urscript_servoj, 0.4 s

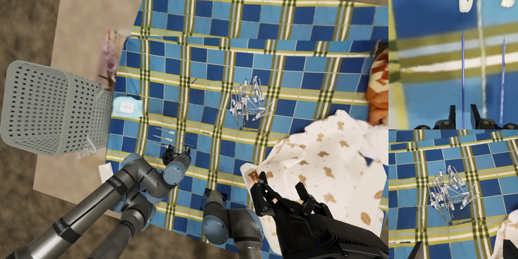R joints -72 -52 -111 -78 80 17, 370 -318 438, 51 -2 -86, -3 -100 0, 88. L joints -117 -90 -140 -40 90 -117, 254 -30 28, -1 0 -100, 100 0 -1, 20. Camera 465 -113 781, -7 11 -99, 23 -97 -12
servoj([-1.2643, -0.9129, -1.9391, -1.3558, 1.4046, 0.2890]) # right
rq_move(0) # right
servoj([-2.0423, -1.5775, -2.4404, -0.6983, 1.5647, -2.0447]) # left
rq_move(196) # left

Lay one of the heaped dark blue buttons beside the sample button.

servoj([-1.8905, -1.6741, -2.2256, -0.8132, 1.5670, -2.1548]) # left
rq_move(195) # left
